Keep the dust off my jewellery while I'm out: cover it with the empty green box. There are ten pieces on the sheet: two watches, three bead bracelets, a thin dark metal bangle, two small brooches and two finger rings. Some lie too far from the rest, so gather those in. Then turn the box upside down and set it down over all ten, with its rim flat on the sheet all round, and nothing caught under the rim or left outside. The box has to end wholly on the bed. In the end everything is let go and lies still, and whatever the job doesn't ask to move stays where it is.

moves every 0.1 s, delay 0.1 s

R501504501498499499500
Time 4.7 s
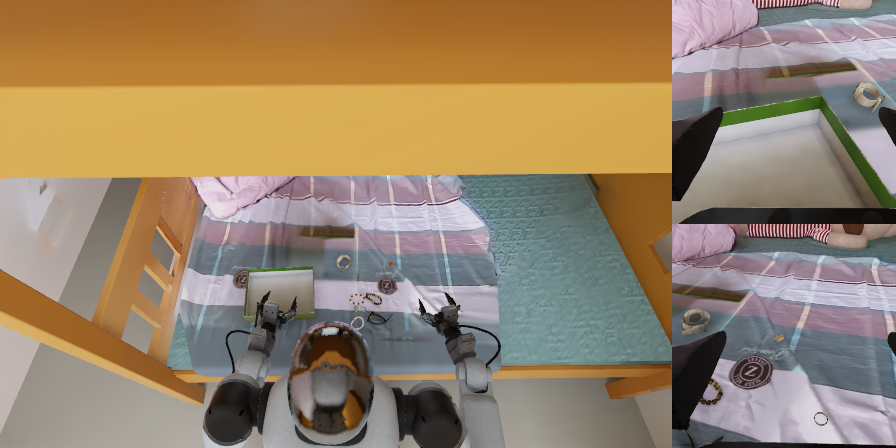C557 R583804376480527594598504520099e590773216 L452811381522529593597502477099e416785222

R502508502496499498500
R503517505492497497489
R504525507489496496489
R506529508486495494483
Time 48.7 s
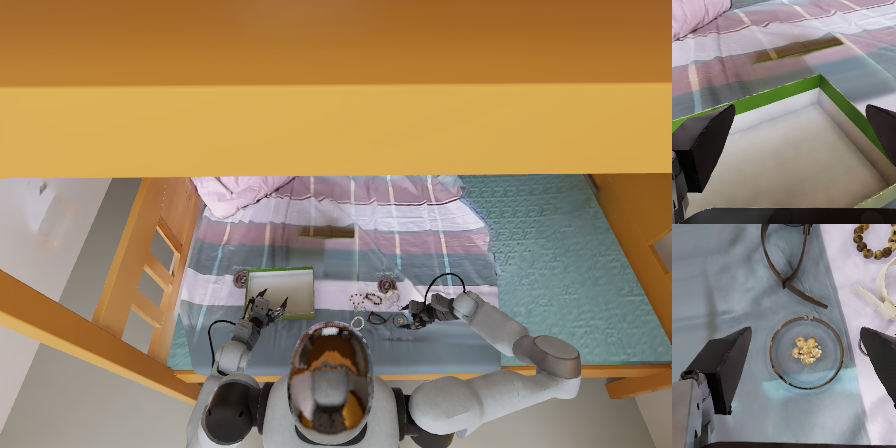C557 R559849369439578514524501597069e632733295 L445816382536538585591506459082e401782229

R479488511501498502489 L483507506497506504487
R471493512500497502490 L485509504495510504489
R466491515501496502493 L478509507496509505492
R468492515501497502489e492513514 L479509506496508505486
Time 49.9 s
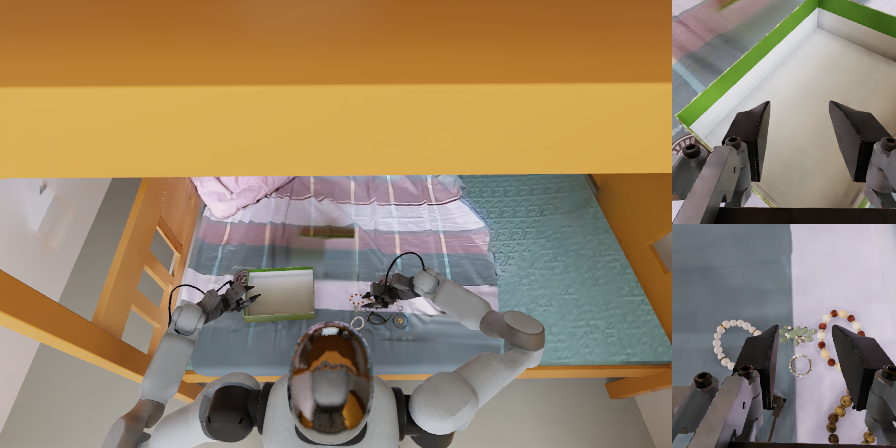C557 R521842382432573506511502599034e620743315 L425827387556561555564510424039e371767257

R467493516501497502488e482515518 L479510507495509505486
R468494516500497502490e481516517 L480511506495510505488
R467495516500497502493 L478510507496509505492
R467495517501497502488 L478511506495509505487
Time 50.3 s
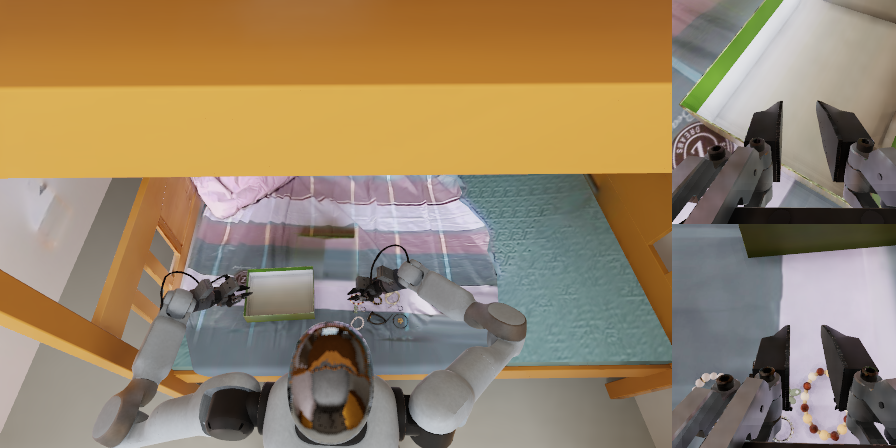C557 R507840387430572503506502600021e612747322 L417831389559569542551508414024e366763268

R468494517501497502490 L479510506495509505489
R471494516501497502493 L480508507496508504492
R482495511 L486506504498504502500
R486496510 L487506504498504502488
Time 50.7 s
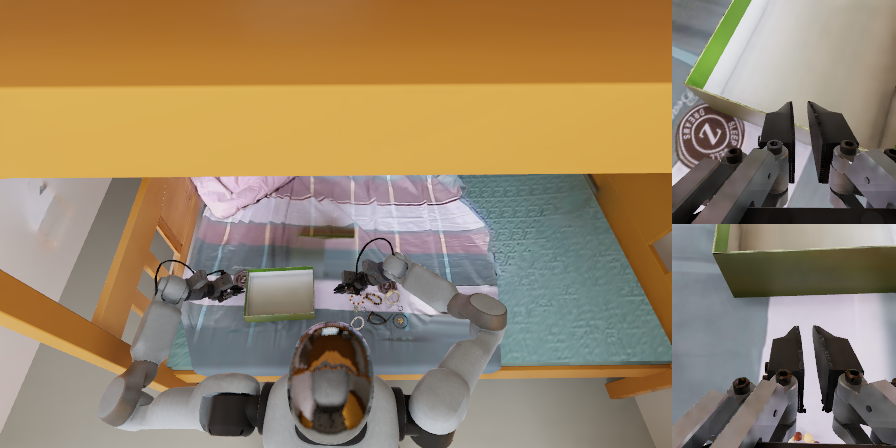C557 R494839391428570500501502600010e603750330 L410834391560574530539506408012e366762279

R484496510500499501500 L488508502496507503488
R482494509e486507508 L487505506497506503495
R487495509501499501500e489507505 L490505505498504503500
R490496507 L492505503498503502500e499494514
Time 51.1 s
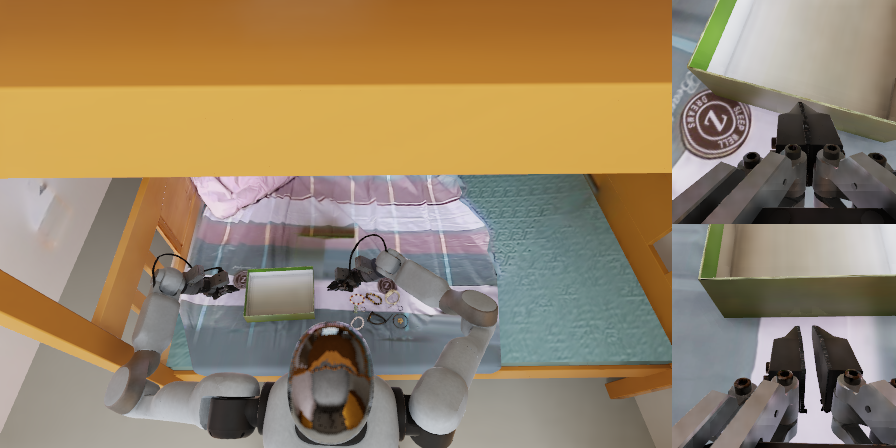C557 R488838394428569498499502600010e599752333 L405837392559578522531503405000e367763286

R492497505 L495504501498503501500e498492512
R493497505500499501490 L494502500
R493497506500499501490 L498500500
R493497506
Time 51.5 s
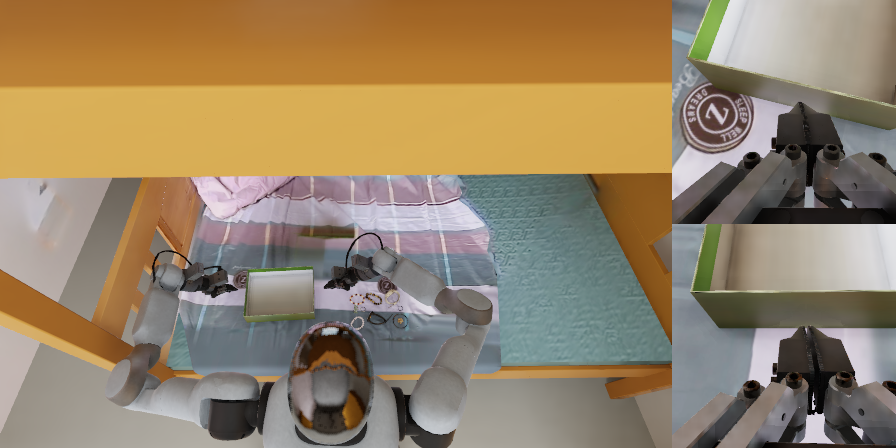C557 R485838395427569497498502600002e596753335 L404838392558579518528502404000e367761290

R493496506
R495496505 Le495490502
R498496504 Le496490502
R500496503 L498500500
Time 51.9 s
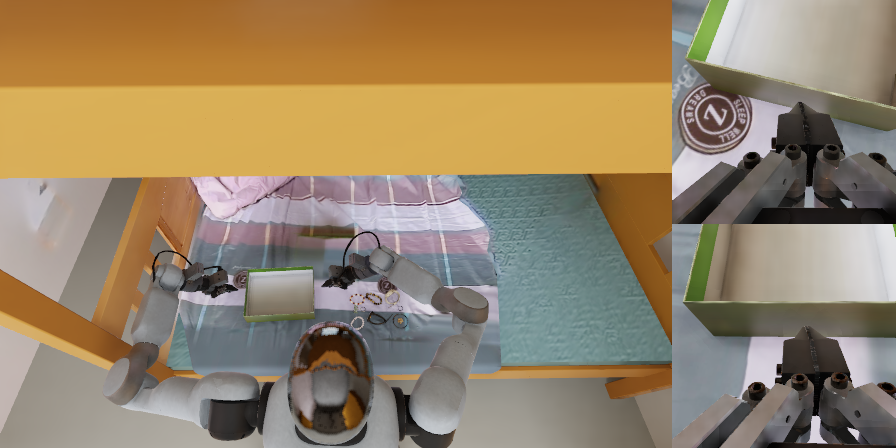C557 R483838396427569497498502600000e594754336 L404838392558579518528502404000e366760290

R500496503
R500496503
R500498502
hold
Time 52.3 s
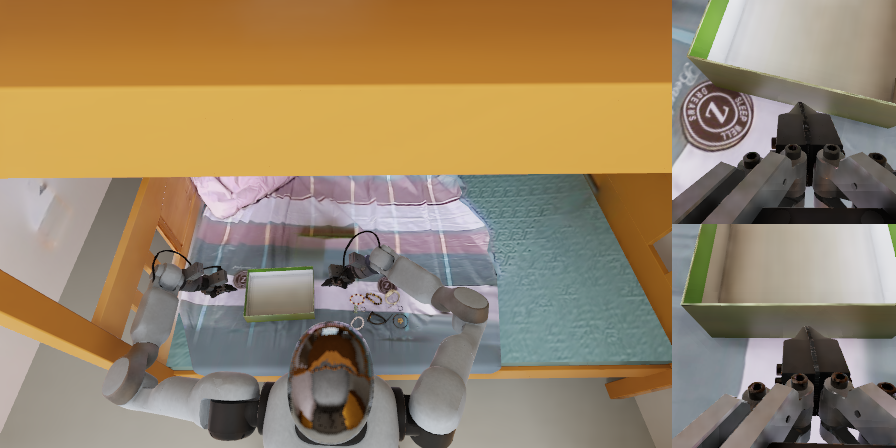C557 R483837397427568497498501600000e594754336 L403838392558579518528502404000e366759290

hold
hold
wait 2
R497506500 L501507502
R493511501501499500500 L501514502
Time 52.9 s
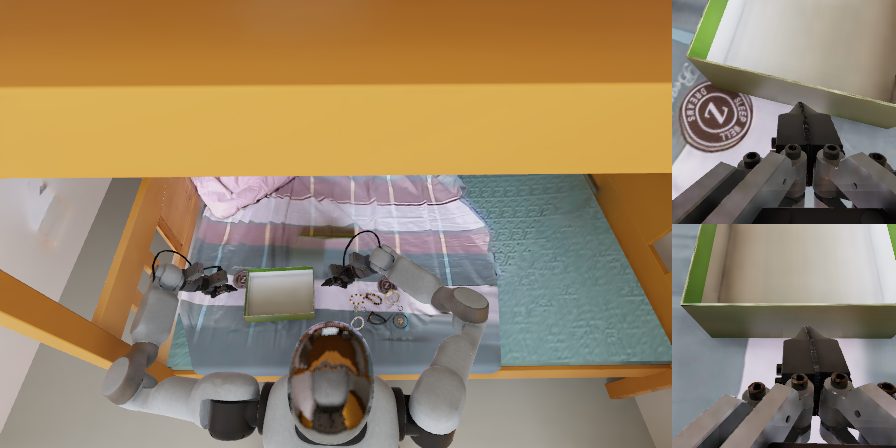C557 R483837397427568498498501600000e593754336 L403838392558579518528502404000e366760290

R490524499 L504526501
R491535498 L505534501
R496529497 L505525500
R495523498 L506519500
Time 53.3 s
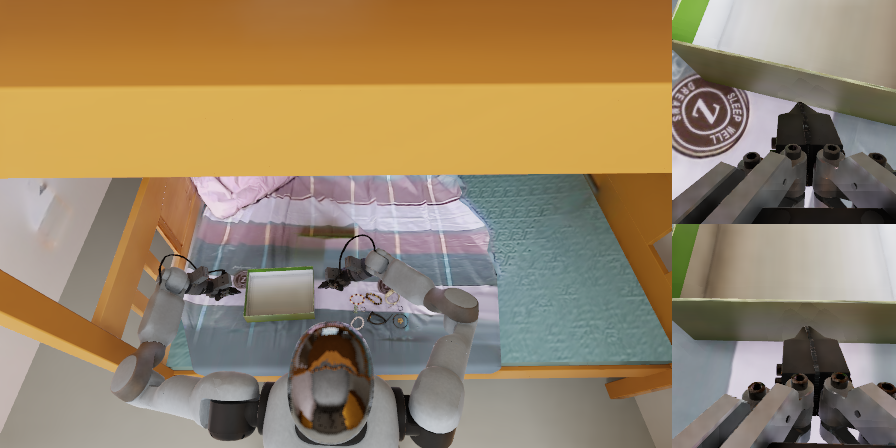C557 R479846397427568497497501600000e588758337 L405848393558579518527502404000e369764292

R491522501 L509519502e504504505
R489518497 L512515499e502502504
R492510497 L509506499
R493503499 L508499501
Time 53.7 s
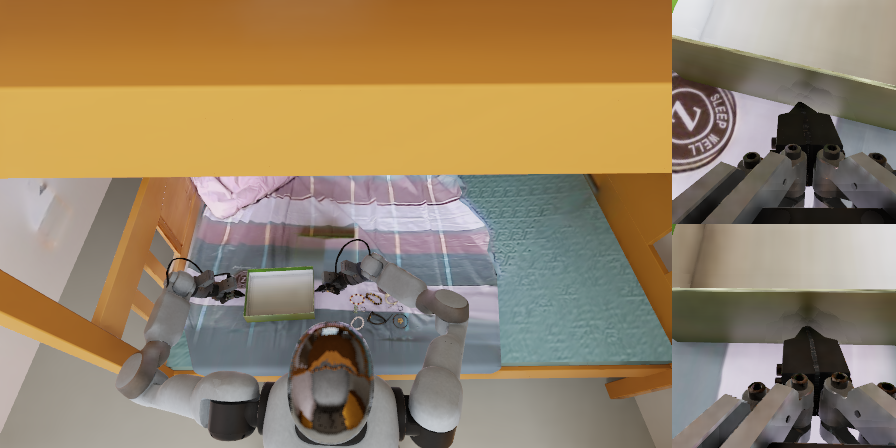C557 R475852397427568497497501600000e583761338 L408854393558579518528502404000e370765294

R492501498 L510499500
R492500498 L510499500
R490498497e495505499 L511498499
R490496497e497504499 L511496499
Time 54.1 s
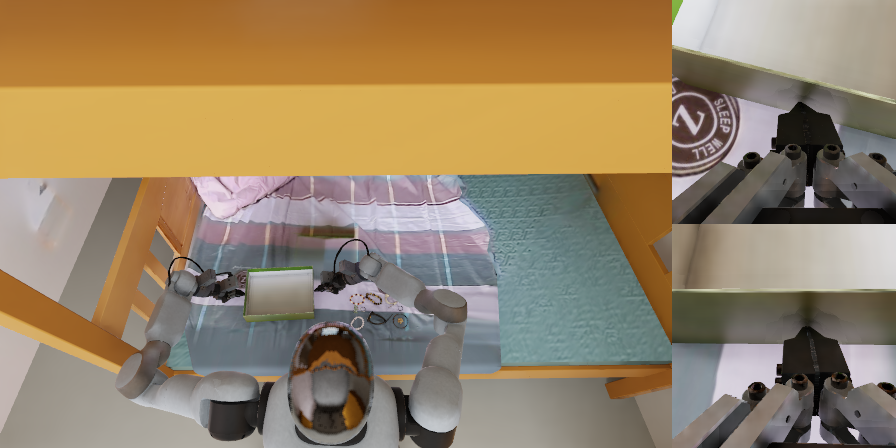C557 R475853398428569498498501600000e582761338 L409854394557580519529502404000e370765293

R490493496 L510495498
R490487495 L510489498
R490481495 L510484499
R490475497500499503500 L510479500
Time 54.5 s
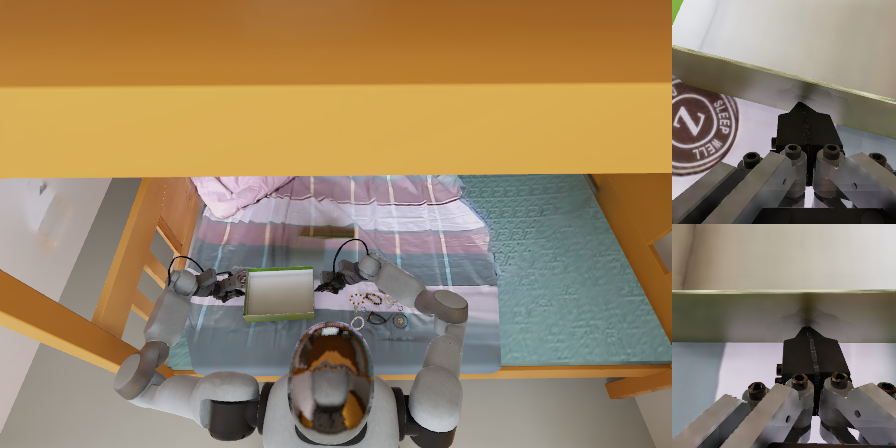C557 R475852397429570498498501600000e583761337 L409851393556581519529502404000e369764293

R490473497500499503500 L510478500
R490481497 L510485500501502498500
R490489496 L510493499
R490494495 L510497499
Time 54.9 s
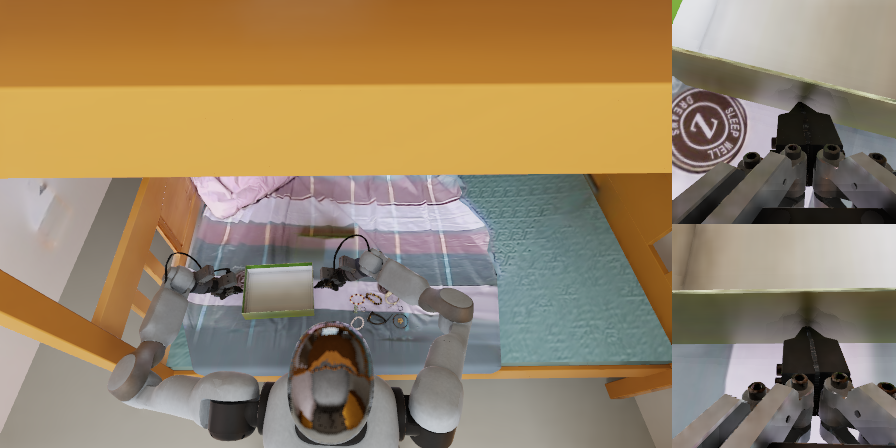C557 R475845398428569499499501600000e586759338 L409846394556581519529502404000e367761292

R490494495 L510497499
R490494495 L510498499
R490494495 L510498499
R490494495 L510497500
R490494495 L510497500
R490495495 L510497500
R490495496 L510497500
R490494496 L510497500
R490494496 L510497500
R490495496 L510497500
R493491492504499502500 L514494497503503499500
R496488489507499501500 L519491495506505500500
R503484481511499500500 L526487490512508500500
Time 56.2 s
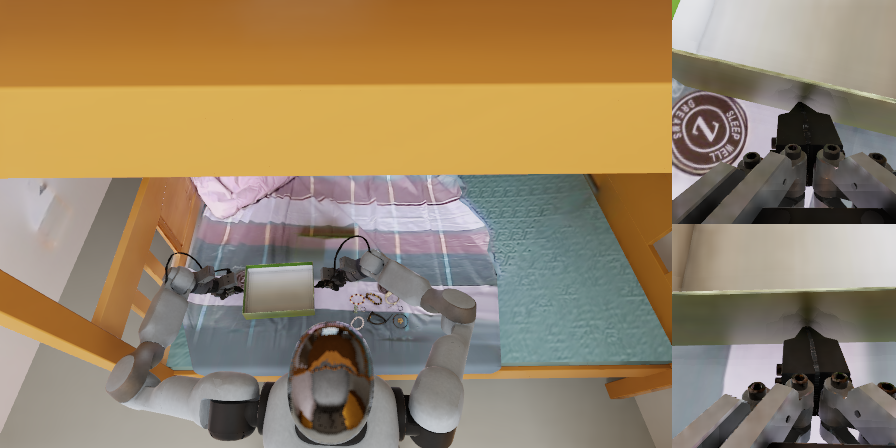C557 R476844398428570502500497600000e589758336 L410845393556581520527506404000e366760290

R507481477515499500500 L530483487516510501500
R507480473516499501500 L531483484515510501500
R506482472515499501500 L530483485515510500500
R505482471515499501500 L529484484516510499500
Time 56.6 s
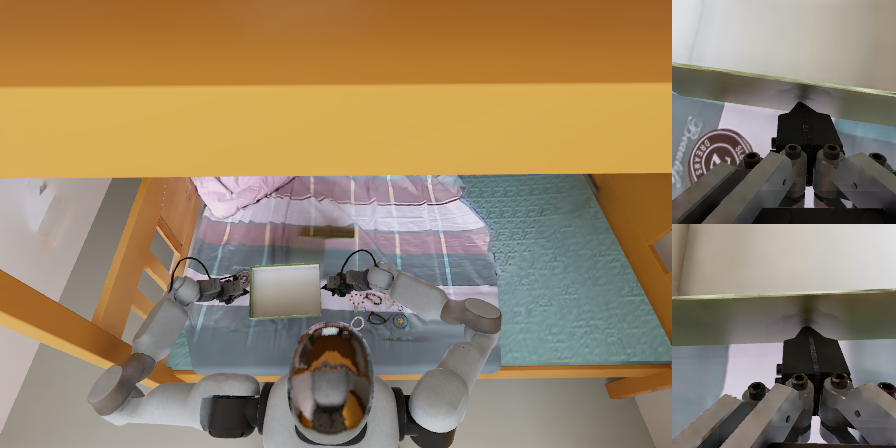C557 R483839394430569520502475597000e603755327 L417839390555577531516527405000e362752281

R506481472516499501500 L529484484517510499500
R505482472515498501500 L529485483516510498500
R505484473514498501500 L529486483515509497500
R504484474515499502500e519501470 L528487483515509497500
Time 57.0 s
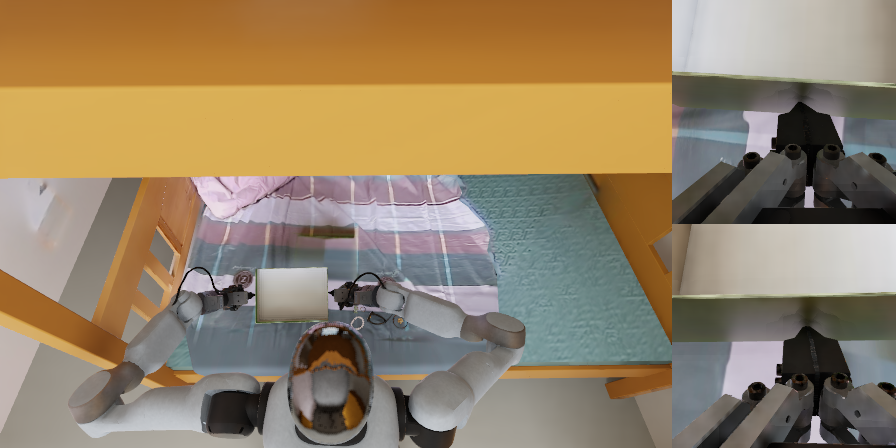C557 R491833388432563537503452588000e615752316 L424833386559568543505550414000e358741275

R505485473515499502500e518502469 L528486482516509497500
R504484473515499502500 L527486482516508496500
R504483475516499501500 L528487481516508496500
R504486472516499501500 L527487480516508496500
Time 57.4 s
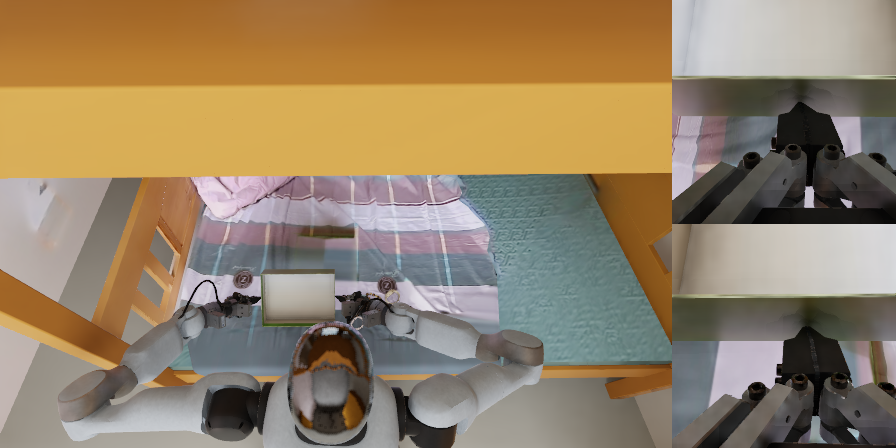C557 R498828382433553553504432573000e623751304 L432828381565555552498570429000e356733274

R503486471516499502500 L527486479516507495500
R503486471516498502500 L527487478516507495500
R504486471516497502500 L527488477516507495500
R503487472516496503500 L526488478516507494500
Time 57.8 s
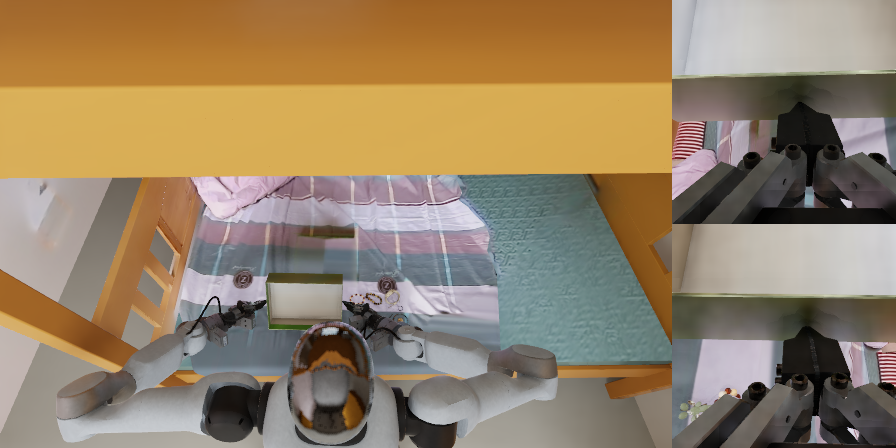C557 R504823375434538566504415552000e627748295 L438823376571539559495586450000e356732273

R502488473515494503500 L525489478515507494500
R501489474515492503500 L524489480515507495500
R501488476516491504500e502501487 L524490480515508495500
R501490478515490503500e501503490 L523491482515509495500e509531484
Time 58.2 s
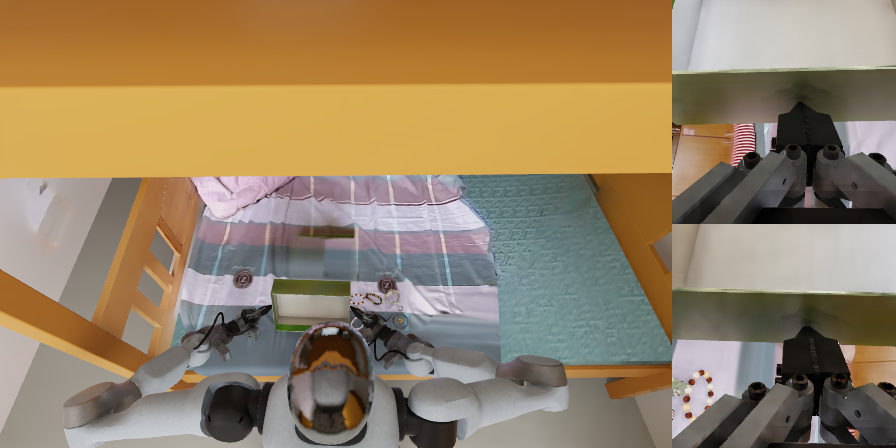C557 R511819368431520569502405530000e630746288 L445819370577521560495596473000e358740268

R501491481514490503500 L523492483514509496500
R500489484516489503500 L522491487515509496500
R500492484516488502500 L522491488516510496500
R500495486514488501500 L522495488515510497500
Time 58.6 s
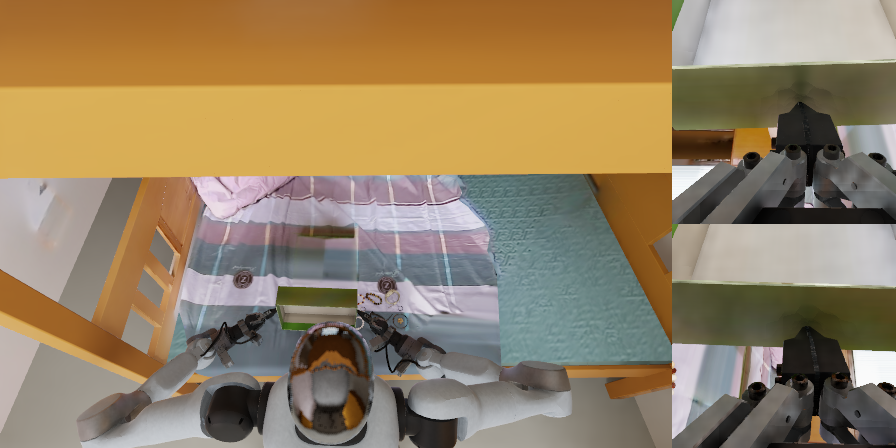C557 R516816363423503563501400506000e630746286 L451816366584505554496600497000e362752264

R499496488514488500500 L521497490514510498500
R498495490515488500500 L520498492514511499500
R497495490514487500500 L519498492514512499500
R497495490514486499500 L519498492514512500500e509518519
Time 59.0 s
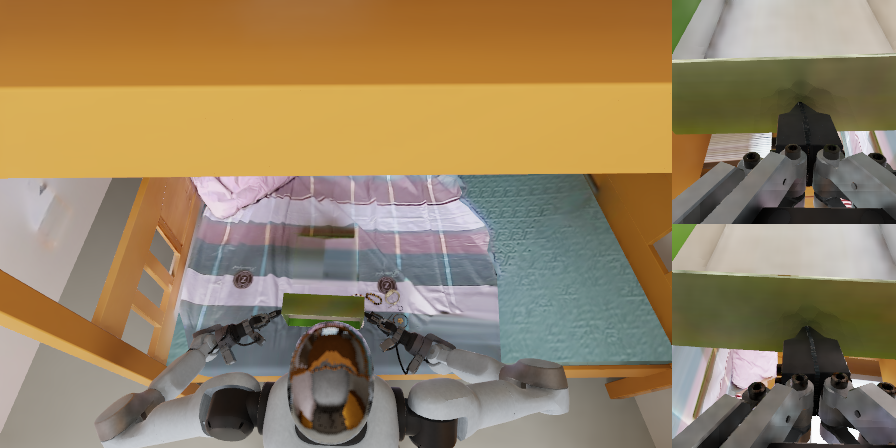C557 R521815361415493552499401484000e630747287 L456814364591493541498598521000e366762267

R497495491514486498500 L519500492514512501500e508515521
R497495493514486497500 L519500492513513502500
R497495494513487497500 L519499493513512502500
R498494494513487497500e496506508 L520498494514512502500
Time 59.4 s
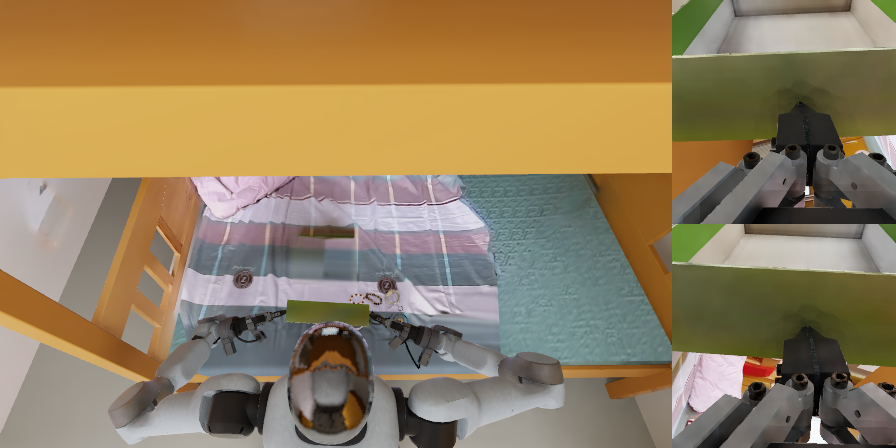C557 R525815359407490535497407464000e629748291 L460814363597491524499591541000e369768275

R499494494514486496500e496505507 L521498494514512503500
R500494496514487495500 L521497494514512504500
R500494497513488495500 L522497493513512504500
R502493498513489495500 L523497494513512504500
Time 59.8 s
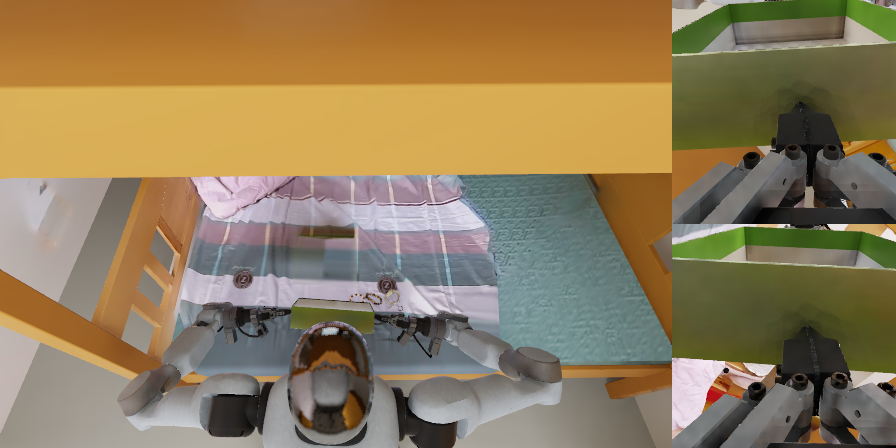C557 R530815357402495516496416447000e628747293 L465814362600496507499581558000e371770282

R502494499513489494500 L524497495513512504500
R504495502513489493500 L526497499513511505500e504498525
R507495504513489493500 L528497500513511506500e504496526
R508495507513489493500 L529499501514511507500
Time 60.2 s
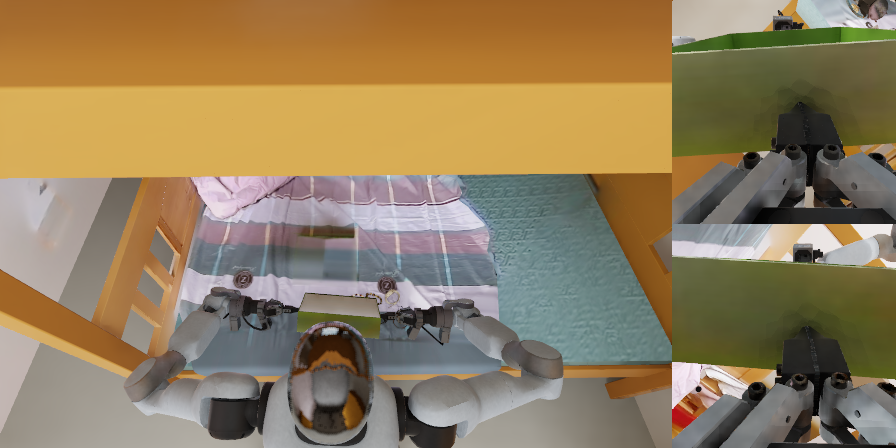C557 R536816358400506502495427431000e628745296 L471815363599507493501569573000e373771291

R508497511513489492500 L530497504514510506500
R510498514513491492500 L531498506513509506500
R510498515513491492500 L532498507514508506500
R512500515513491491500 L533499507514507506500e507497523
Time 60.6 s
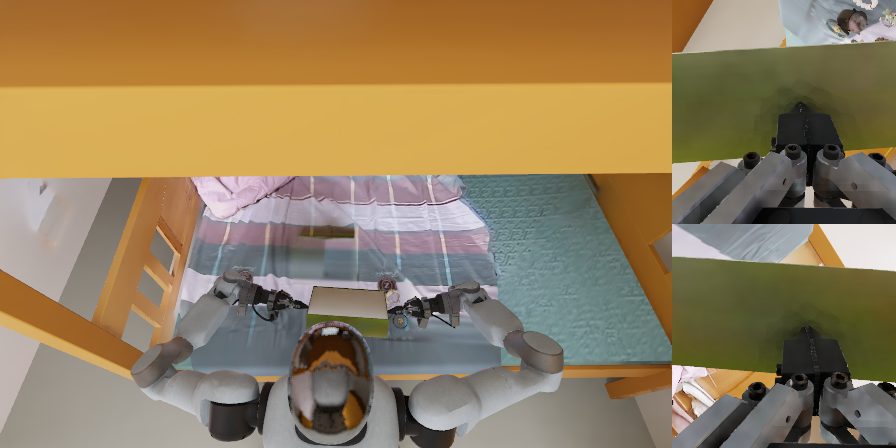C557 R544817362403521491495442419000e628742300 L478818367596523484501554584000e375770300

R512500517513492491500 L534499507514506506500e507495522
R513501517513493491500 L534500506514506507500
R513502517514494491500 L535500506514506506500
R512503516514495491500 L534500504514505506500
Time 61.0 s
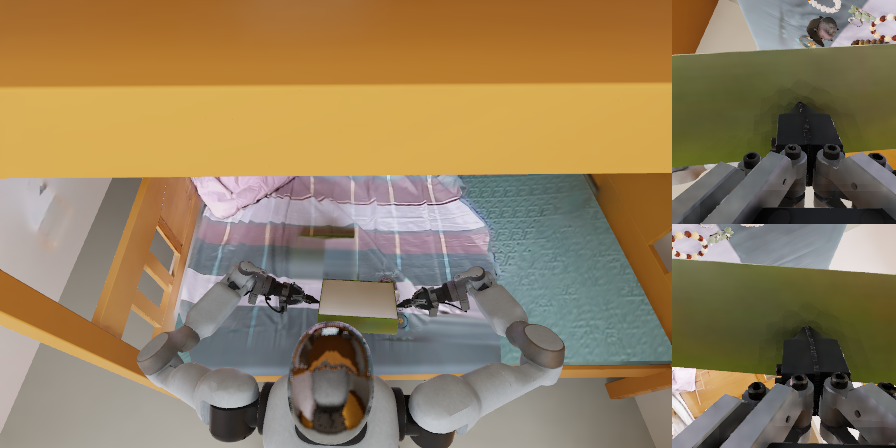C557 R553820368409539487496459409000e628738303 L487821373590540485500536593000e377769307

R512503514513496491500 L534501502514504506500
R512505512514497491500 L535502501514503506500
R513507511514497490500 L535504501515502507500
R511509509513498491500 L534505499514502506500
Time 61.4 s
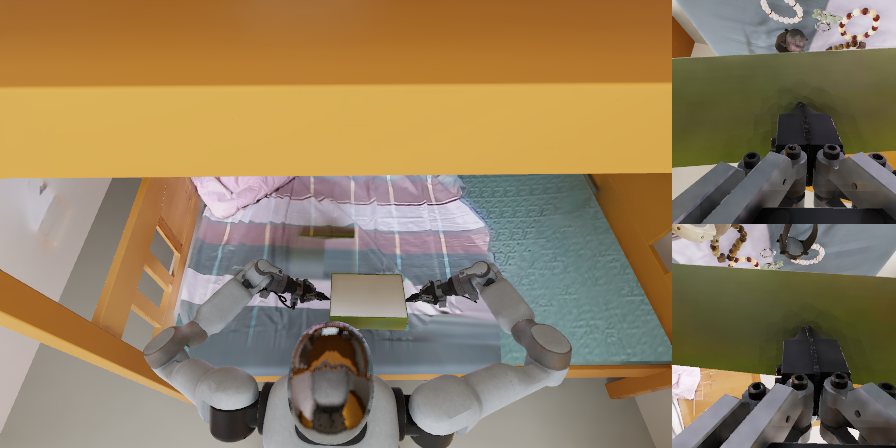C557 R563825375417556494493479402000e629735301 L496826377583555493498516599000e380769312

R507508508511498493500 L530504498511502504500e505497512
R503508504508498494500 L526503498509501503500e504494513
R495502501504498498500 L519498496505501501500
R494501499503498500500 L517497495504502500500
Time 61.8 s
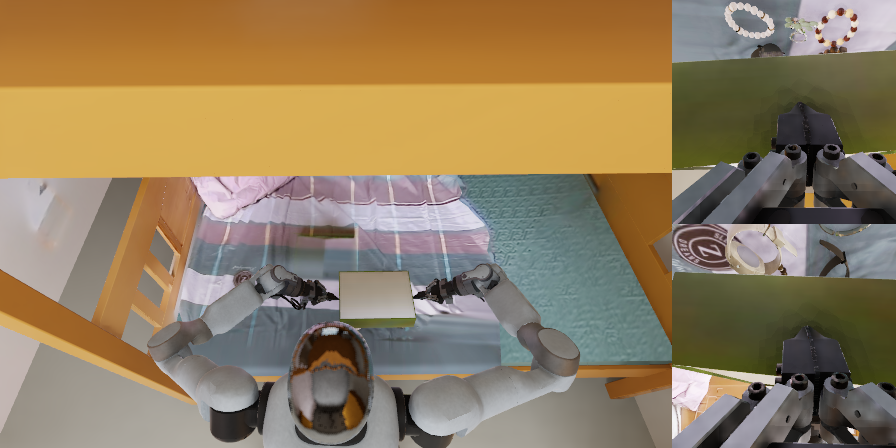C557 R571829380425567503491495401000e631733298 L503831379577563502496501600000e381768315

R495504501504498499500 L518498497505501500500
R496505500504498498500 L520498496505501500500e503493511
R494504498503498499500 L518498495504501500500e501490513
R492503498502498499500 L515497495503502500500
